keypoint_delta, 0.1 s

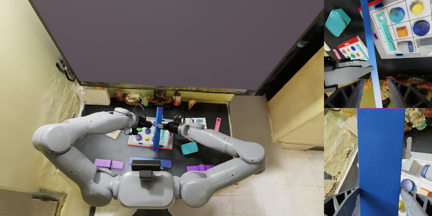R 12 1093 472, -79 49 37, 61 72 34, 47. L -44 1038 461, 56 79 25, -78 41 47, 30. Camera 1285, 2 88 48, 100 -2 0

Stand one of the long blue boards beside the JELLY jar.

R510499509510486529491477512 L516518495503500498502498498
